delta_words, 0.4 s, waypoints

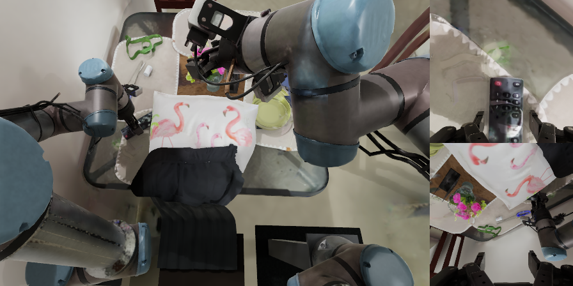R -25 344 345, -53 64 55, -73 0 -69, 64. L -309 740 383, 0 100 1, -60 -1 80, 64. Camera 760, 0 92 39, 100 0 0

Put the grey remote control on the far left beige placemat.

R right 0 open 1 L right 1 down 1 tipaway 0 close 4
